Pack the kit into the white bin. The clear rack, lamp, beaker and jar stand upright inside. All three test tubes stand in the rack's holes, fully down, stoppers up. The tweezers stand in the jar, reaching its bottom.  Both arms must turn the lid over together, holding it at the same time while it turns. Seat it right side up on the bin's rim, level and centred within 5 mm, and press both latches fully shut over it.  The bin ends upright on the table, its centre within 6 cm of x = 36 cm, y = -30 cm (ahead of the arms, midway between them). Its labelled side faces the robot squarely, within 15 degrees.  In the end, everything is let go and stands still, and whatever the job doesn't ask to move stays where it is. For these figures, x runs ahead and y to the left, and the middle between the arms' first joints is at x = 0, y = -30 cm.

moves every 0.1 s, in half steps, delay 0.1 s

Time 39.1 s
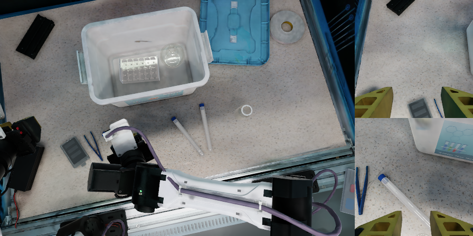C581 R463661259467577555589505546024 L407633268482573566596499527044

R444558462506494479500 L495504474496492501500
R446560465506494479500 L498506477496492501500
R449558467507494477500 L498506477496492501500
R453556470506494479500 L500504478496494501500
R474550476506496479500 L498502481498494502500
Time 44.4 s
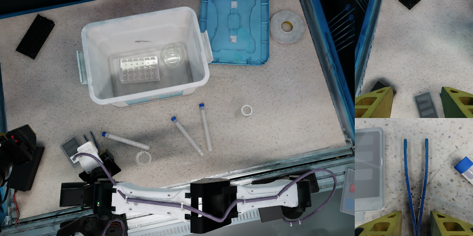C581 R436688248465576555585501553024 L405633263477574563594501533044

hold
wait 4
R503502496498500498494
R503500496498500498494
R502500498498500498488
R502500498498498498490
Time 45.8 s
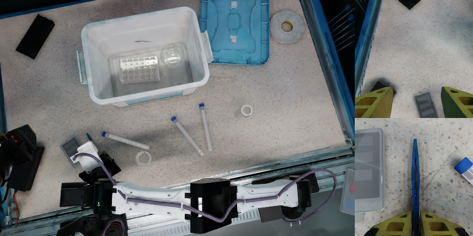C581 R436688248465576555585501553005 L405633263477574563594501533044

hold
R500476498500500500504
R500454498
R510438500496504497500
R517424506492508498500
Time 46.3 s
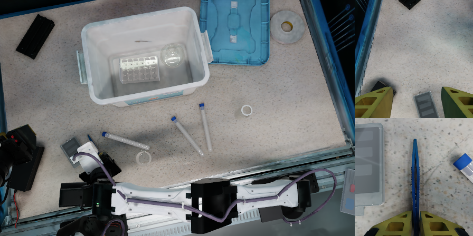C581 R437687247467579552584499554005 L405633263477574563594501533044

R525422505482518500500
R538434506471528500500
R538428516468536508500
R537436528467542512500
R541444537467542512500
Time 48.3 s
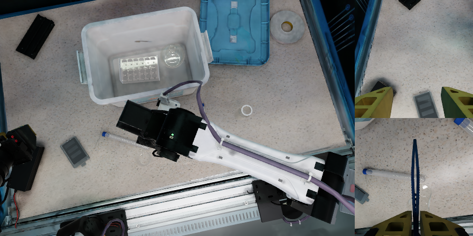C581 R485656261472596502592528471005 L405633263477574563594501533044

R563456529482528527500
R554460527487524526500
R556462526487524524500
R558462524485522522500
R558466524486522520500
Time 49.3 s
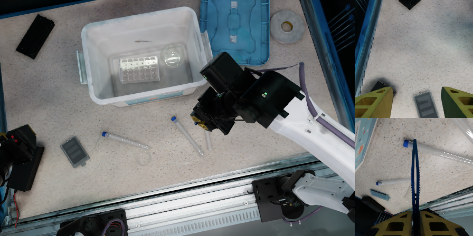C581 R514648272455589489569527433005 L405633263477574563594501533044

R581474512481518514500
R581474512483520515500
R582476510482522517500
R569478504487518516500
R569478504486520518500
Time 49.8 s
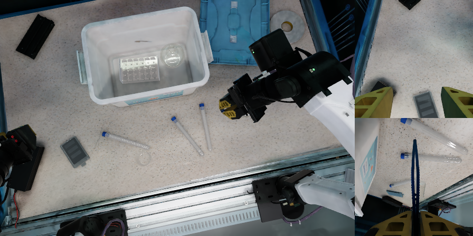C581 R533644279445582487550520416005 L405633263477574563594501533044

R571478504485524522500
R575482505483530523500
R571484502481532523500
R540486492489518516500
R531490490487518516500
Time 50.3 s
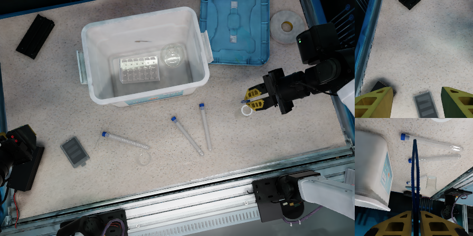C581 R546643283434575491530514406005 L405633263477574563594501533044

R528494491484520517500
R524496491487518514500
R524500495487518512500
R518504493486516509500
R519506496486518507500
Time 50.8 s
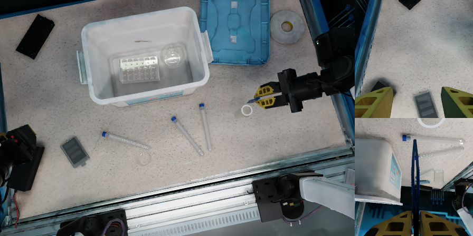C581 R551642284428569494517509402005 L405633263477574563594501533044

R514512493487514505500
R506516489487508505500
R502518488489506504500
R502520488491506504500
R504522491491506502500
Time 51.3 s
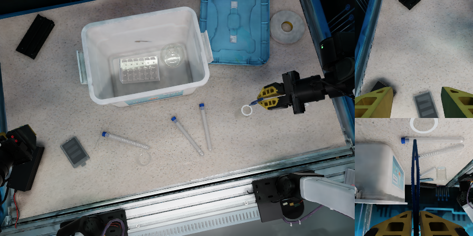C581 R553645283426567493512503401005 L405633263477574563594501533044

R503518495493506503500
R504510501
R502508502
R503506505
R502506502
R502506502
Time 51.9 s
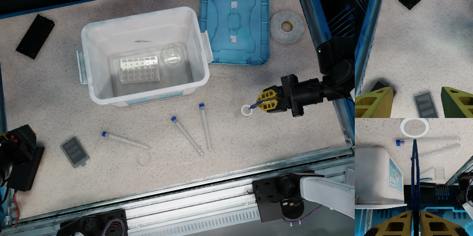C581 R553646282425566493511501401005 L405633263477574563594501533044

R502506502
R502502502
hold
hold
hold
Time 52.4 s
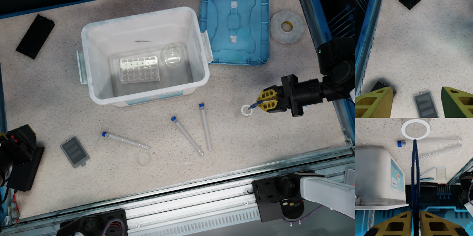C581 R554647282425566494509500400005 L405633263477574563594501533044

hold
R498506498
R498512498
R496516497
R496514499
R496516501
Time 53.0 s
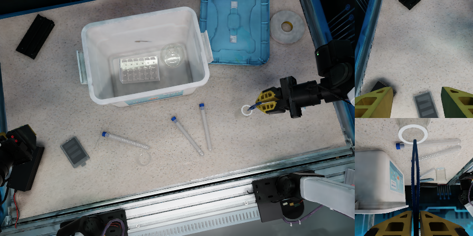C581 R553649281425566493508499400005 L405633263477574563594501533044

R497518504
R497526504
R497532504
R497538504
R497542505
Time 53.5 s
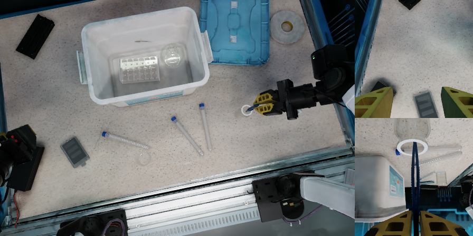C581 R553654281425566494508500400005 L405633263477574563594501533044

R498542508
R498540508
R498528508
R498524508
R498522508
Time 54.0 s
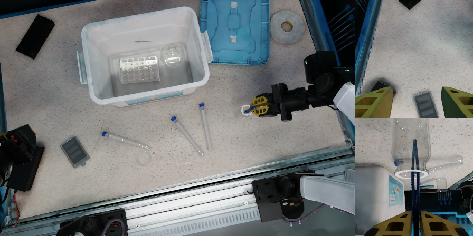C581 R553661281425566494508500400005 L405633263477574563594501533044

R499524504
R499522504
R499520504
R499520504
R500520502
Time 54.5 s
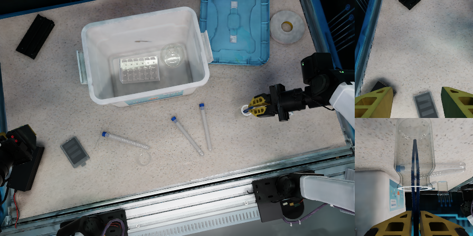C581 R553664282425566494508500400005 L405633263477574563594501533044

R500518502
R499512504
R500508502
R500504502
R500504500
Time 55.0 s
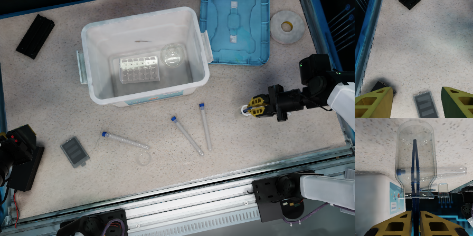C581 R553666282425566494508500400005 L405633263477574563594501533044

R500504500
R500504500
hold
hold
hold
hold
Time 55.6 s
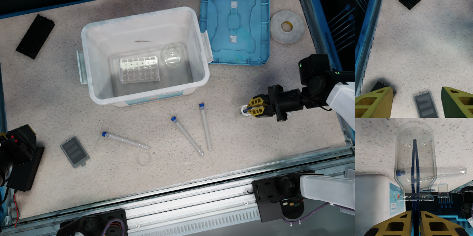C581 R553667282425566494508500400005 L405633263477574563594501533044

hold
R500500500502498500522
R500500500502498500522
R500500500502498500514
hold
hold
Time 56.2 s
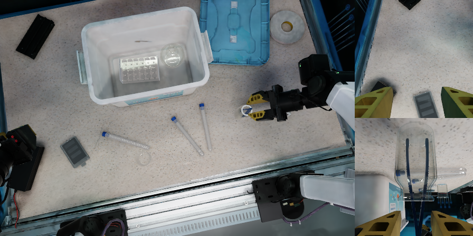C581 R553667282425566494509501400025 L405633263477574563594501533044

hold
R508492502
R516486501
R523478498496500499500
R526470495494500499500
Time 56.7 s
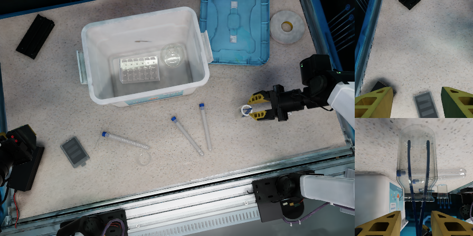C581 R555667282425565494509502400025 L405633263477574563594501533044

R529464489492498498500
R534462482488496498500
R535468487500490490500
R534474493511482484500
R524482491523472478500
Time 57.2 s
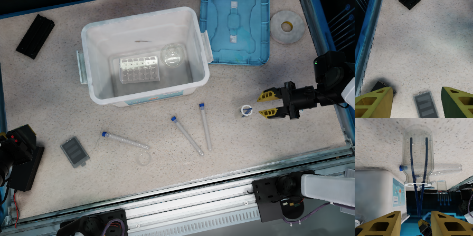C581 R560662283425566494510503401025 L405633263477574563594501533044

R517482487528466475500
R511480484530462473500
R508474483532460472500
R501470484534456472500
R501470484534456472500
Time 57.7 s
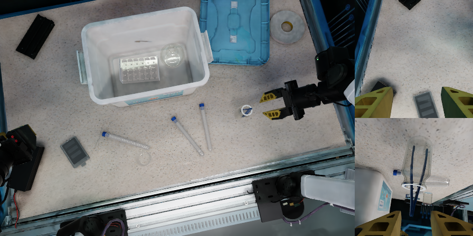C581 R562661282434574492529516406025 L405633263477574563594501533044

R499470484533456470511
R499470484533458470511
R501472486533458470513
R502474488533458470508
R504480491533458470512
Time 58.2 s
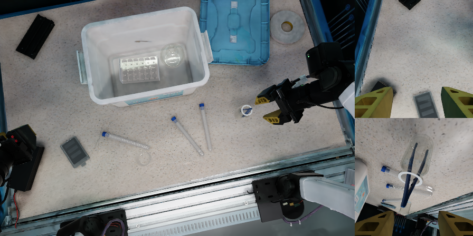C581 R559659280448585490558527423043 L405633263477574563594501533044

R503482495533456468509
R506484499533456468513
R505484505535456468508
R506484511535458468512
R505482515537458471508
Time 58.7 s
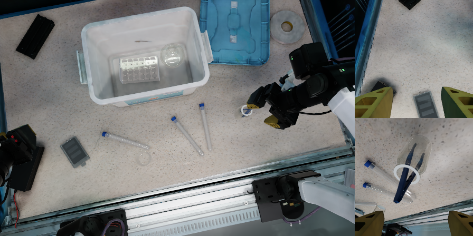C581 R557660277462592488579526444060 L405633263477574563594501533044

R506482522539458471510
R505480526538460473506
R502480529540460475500
R501478533540462475500
R501478535539462477500
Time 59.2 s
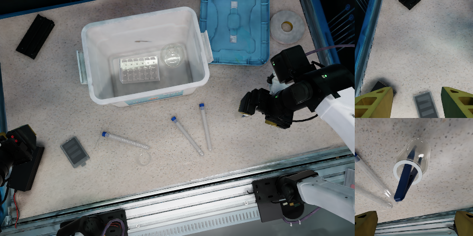C581 R556661276477597490593519469071 L405633263477574563594501533044

R501476535539464477500
R503476535539464479500
R501476535539466479500
R503476533539466479500
R504476531538466481500
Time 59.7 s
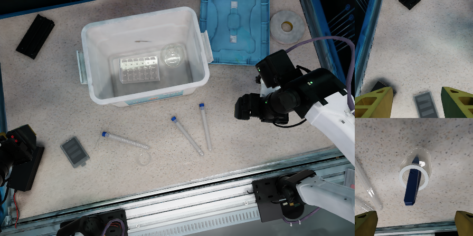C581 R555662277489599498599511494071 L405633263477574563594501533044

R501480527536468483500
R500484522531470486500
R502486519525478489500
R505486517522488492500
R507484518520494494500
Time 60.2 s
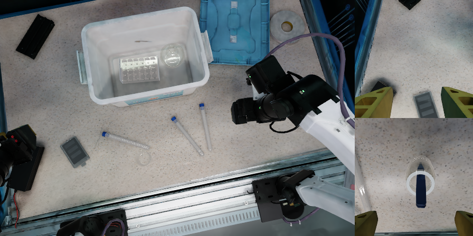C581 R553662278495600506599504513071 L405633263477574563594501533044

R507484516517496495500
R505482515517498495500
R505482515517498497500
R505486513515500497500
R504492511511500498500
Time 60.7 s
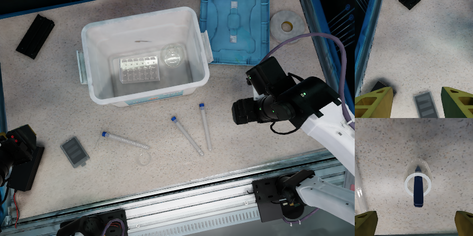C581 R554660279496599511599502515071 L405633263477574563594501533044

R503498507
hold
hold
hold
hold
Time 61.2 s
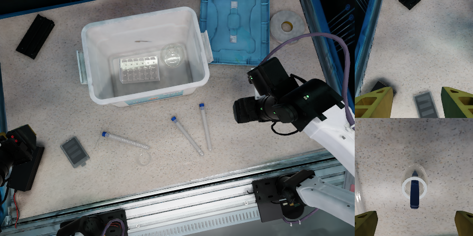C581 R554660280497599514599500515071 L405633263477574563594501533044

hold
R498526502
R497552505
R496562509
R492558517
R487550524
R487548524504500503500
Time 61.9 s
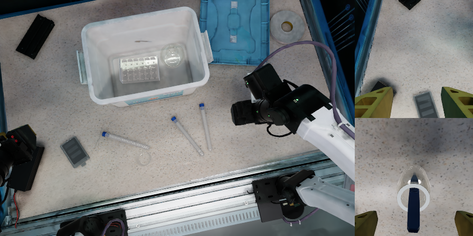C581 R554668280498599514599500516071 L405633263477574563594501533044

R492546517
R498544512498500500500
R498536510
R498532508
R501524504
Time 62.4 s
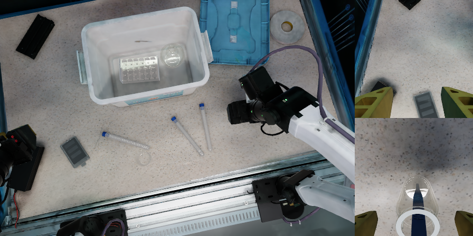C581 R553675282497599515599501516071 L405633263477574563594501533044

R502518502
R502514502
R502514502
R502514500494502499494
R502514500494502499494
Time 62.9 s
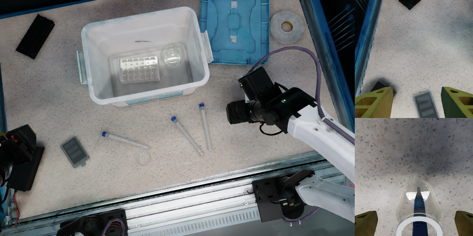C581 R553676282496599516599501517071 L405633263477574563594501533044

R502510500496502499488
R502504500498502500488
R502502502500502502488
R502500500500502502488
R500500500500502502488
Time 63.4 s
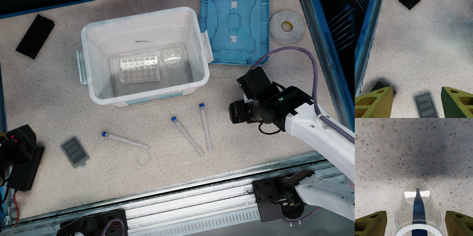C581 R553677283497599515599500516051 L405633263477574563594501533044

R498502498498500500488
R498502498498500500488
R498502498498500500488
R498500498498500500494
R498502498498500500494
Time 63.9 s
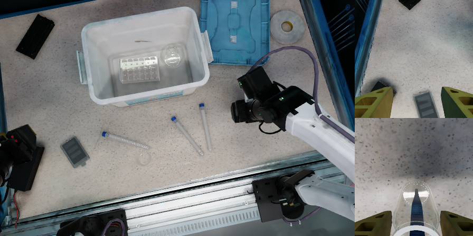C581 R553677283497599515599500516043 L405633263477574563594501533044

R498486498498500500494
R498472498500500500504
R498442500
R498412500
R495418503
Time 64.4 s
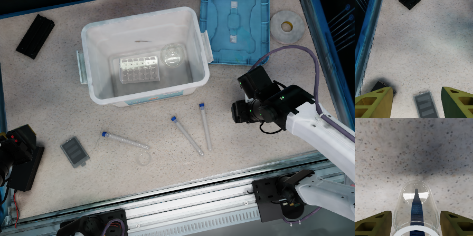C581 R554675283498599513599500516043 L405633263477574563594501533044

R498438498
R504462491
R504470491
R499468496
R498468500505500505500
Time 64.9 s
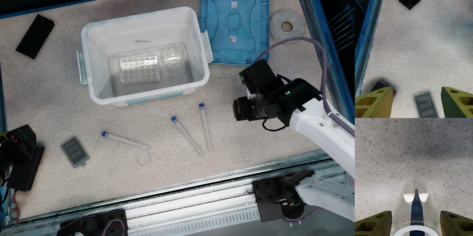C581 R554670283499599512599499516043 L405633263477574563594501533044

R498470502505500505500
R497478504
R498490502
hold
hold
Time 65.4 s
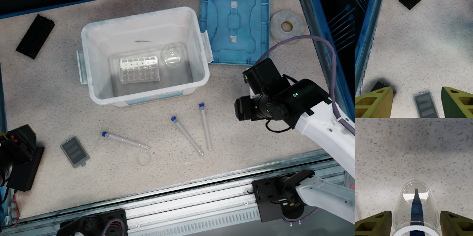C581 R553666283497599515599500516043 L405633263477574563594501533044

hold
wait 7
R482464519
R467428534500500502500
R458402536496500501500
R460408516484498497500
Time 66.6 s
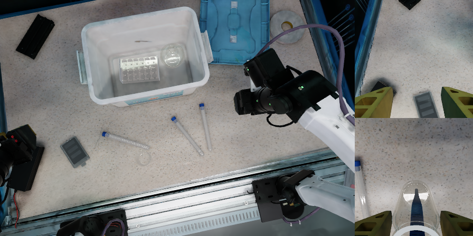C581 R550656288494598519599503516043 L405633263477574563594501533044

R464422495477498491500
R466430487474500489500
R451436498483500494500
R440438512492502498500
R435460517496502501500
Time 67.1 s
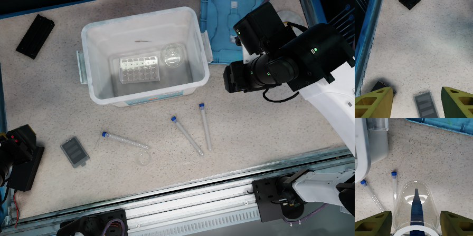C581 R538634295490598519598506518043 L405633263477574563594501533044

R432478521498502502500
R434494523500502502500
R456508514
R451518519496502499500
R440524523496502499500
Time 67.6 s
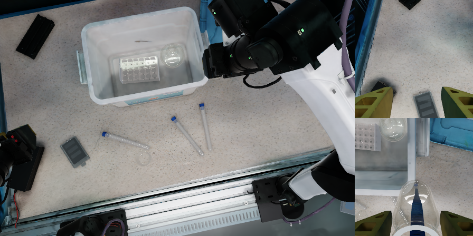C581 R524625300485596523597511520043 L405633263477574563594501533044

R422526531500502500500
R416546532
R423560529497502495500
R430568531495502495500
R439580530494504491500
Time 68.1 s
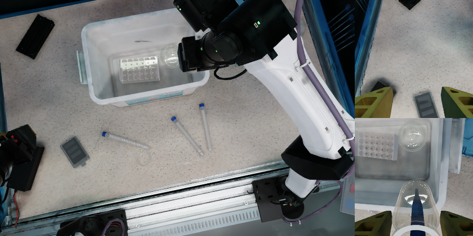C581 R510628305481595524597514521043 L405633263477574563594501533044

R445588528494504489500
R452592523493502486500
R458598524493502484500
R461600529495502485500
R471600525497504485500
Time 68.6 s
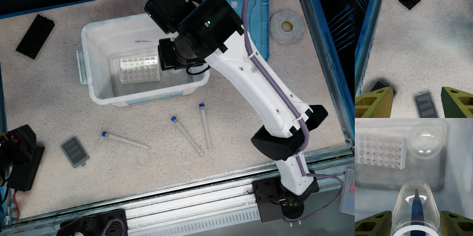C581 R498641310483597520597512521043 L405633263477574563594501533044

R482606519495502483500
R488610518494502480500
R488602520495502483500
R490604520497502485500
R490592518500502490500
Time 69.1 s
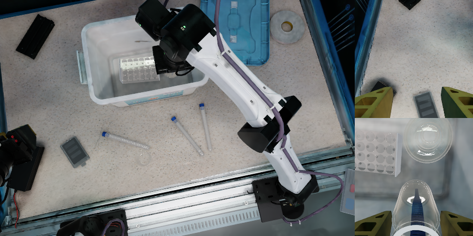C581 R496657312491599514598506520043 L405633263477574563594501533044

R492576517504502493500
R495560515505502495500
R495548515507502497500
R497542514507502497500
R500536510507502497500
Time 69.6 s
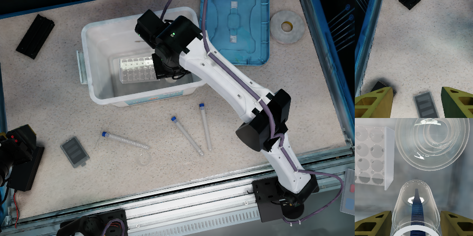C581 R495670312495599511598503520043 L405633263477574563594501533044

R500528508509502498500
R500522508509502498500
R500508508508502500500
R500500508508502500500
R503504505507502497500
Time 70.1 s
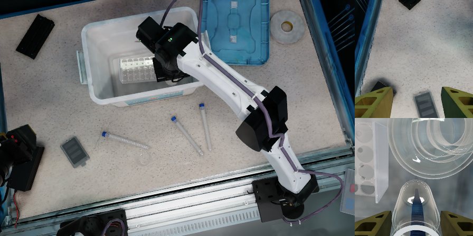C581 R495675313495599511598502520043 L405633263477574563594501533044

R508508502505502497500
R510510500505502495500
R508508500505502497500
R508502502505502497500
R508502502505502497500
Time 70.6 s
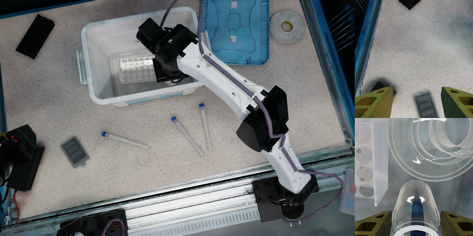C581 R495676313495599511598503520043 L405633263477574563594501533044

R508502502505502497500
R508502502505502495500
R508502502505502497500
R507502504505500497500
R506502501
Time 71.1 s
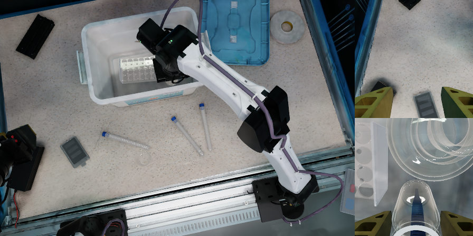C581 R495676313495599512598502520043 L405633263477574563594501533044

R504502503
R504502501
hold
hold
hold
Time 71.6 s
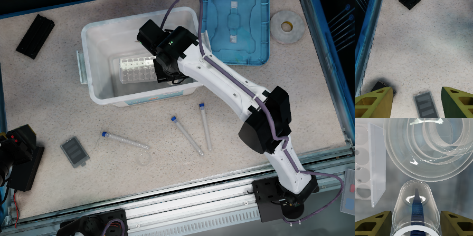C581 R496676313496599514598501520043 L405633263477574563594501533044

hold
R502502500498500498514
R502502500500500498514
R500502500500500500510
R498502500
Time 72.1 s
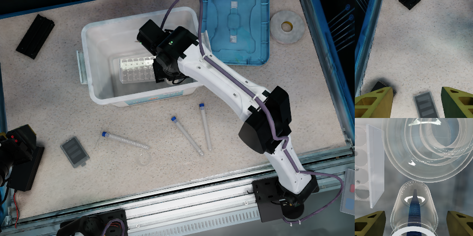C581 R496676313497599514598500520056 L405633263477574563594501533044

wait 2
R496494497 L528512493493500496500
R496488497 L556524487485502495500
R499482496 L578534479477502491500
R497480495 L559534471477498491500
R497474495 L553538460473492492500
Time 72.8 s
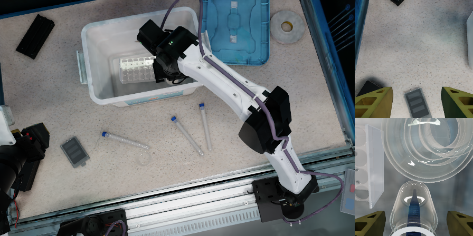C581 R496676313497599514598500520056 L414635265482577561596500527044

R497468493 L558542455471490492500
R500466492 L573548452467490491500
R502472490 L554540454471490494500
R502472488496500499500 L547544450469486494513
R505468487496500497500 L551548451464488495513
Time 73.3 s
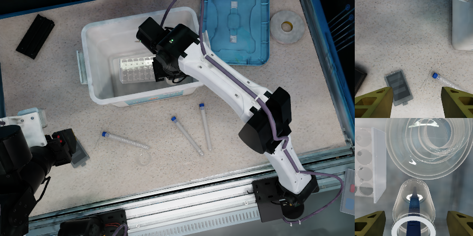C581 R496673313497599514598500520056 L428640260487585551596499526050

R506466483 L565554450460490494507
R508476483495500497500 L548544455466490495500
R510474480493500494500 L545536458470488496511
R510466482495500495500 L552532464474490499511
R510464482495500495500 L568536465472494498505
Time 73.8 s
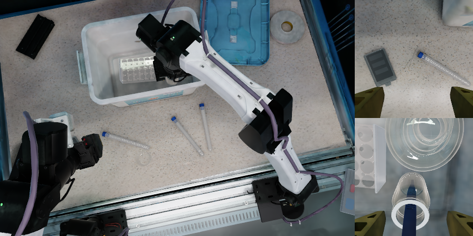C581 R497669312497599514598500520056 L441647256492592538597498526064

R510482480493500494500 L547526471478492500500
R510474480497502493500 L543520470478490500509
R508462483501504494500 L551518470478490498509
R505444485505504497500 L568522467474496497505
R504452489505504497500 L551518468476494497500
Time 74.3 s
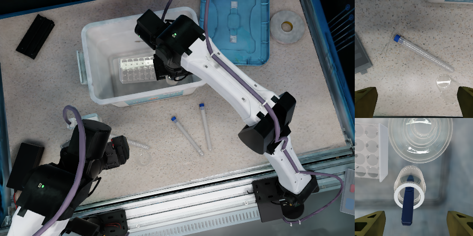C581 R497660311497599516598500520056 L457654254496596527597498523075

R511450488507504497500 L550518463473494494500
R512442490510506500500 L558520457469494492500
R512426492514506503500 L573526450465498491500
R507424493515504507500 L554522454469498494500
R511404498522504513500 L541524461470496498500
